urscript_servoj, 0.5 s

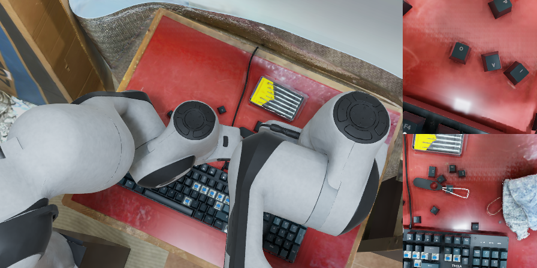R joints 0 -38 0 -158 1 121 45, 332 -232 303, -1 2 -100, -3 -100 -2, 78. L joints -36 9 -2 -154 2 163 -10, 323 -26 87, 0 0 -100, 26 -96 0, 13. Camera 117 -108 1166, 23 8 -97, 31 -95 0
servoj([-0.0072, -0.6546, -0.0087, -2.7663, 0.0190, 2.1079, 0.7861]) # right
rq_move(1) # right
servoj([-0.6199, 0.1603, -0.0340, -2.6828, 0.0364, 2.8392, -0.1780]) # left
rq_move(213) # left

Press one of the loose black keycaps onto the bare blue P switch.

rq_move(0) # right
servoj([-0.7528, 0.3009, 0.1302, -2.5538, -0.1300, 2.8412, -0.9525]) # left
rq_move(180) # left
